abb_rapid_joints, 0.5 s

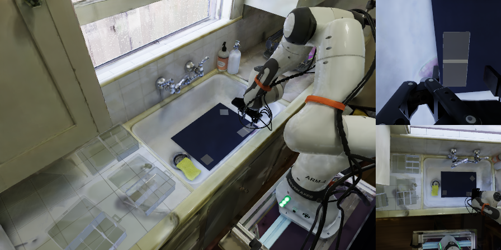R joints -46 45 7 -124 -28 169 79, 421 -303 -81, 0 -2 -100, 100 -6 1, 61. Camera -49 565 868, 51 -46 -73, -67 -74 0
MoveAbsJ [-46.2,45.2,6.7,-123.6,-27.7,169.5,78.6], vmax, fine, tool0;
g_MoveTo 61.3;

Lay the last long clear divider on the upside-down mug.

MoveAbsJ [-46.3,51.3,6.3,-118.0,-27.7,170.6,77.6], vmax, fine, tool0;
g_MoveTo 61.5;
